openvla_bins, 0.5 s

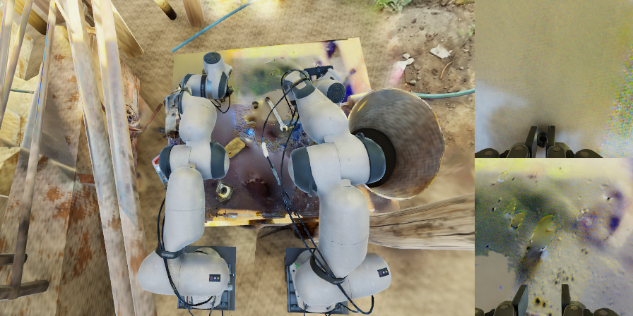R 330 -328 1186, -2 -31 95, 99 -12 -2, 35. L -78 -309 1322, 6 24 97, 96 -28 1, 13. Camera 1150, -6 -34 -94

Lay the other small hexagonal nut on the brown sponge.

128 128 128 128 128 128 100 134 137 78 128 128 128 0
